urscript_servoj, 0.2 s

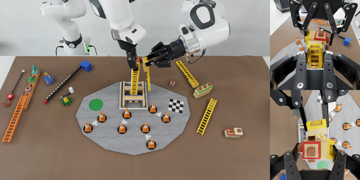R joints 9 0 27 -108 12 118 -57, 457 -7 268, 0 26 -97, 100 -1 0, 67. L joints -26 -14 0 -137 -86 127 115, 459 46 287, 14 -91 -39, -99 -15 0, 31. Camera 1055 -45 890, -59 4 -81, 3 100 3
servoj([0.1522, 0.0051, 0.4776, -1.8792, 0.2162, 2.0525, -0.9900]) # right
rq_move(59) # right
servoj([-0.4560, -0.2435, 0.0015, -2.3893, -1.5055, 2.2243, 2.0093]) # left
rq_move(164) # left

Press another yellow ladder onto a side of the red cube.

rq_move(173) # right
servoj([-0.4644, -0.2977, -0.0253, -2.4297, -1.5134, 2.2809, 1.9873]) # left
rq_move(254) # left
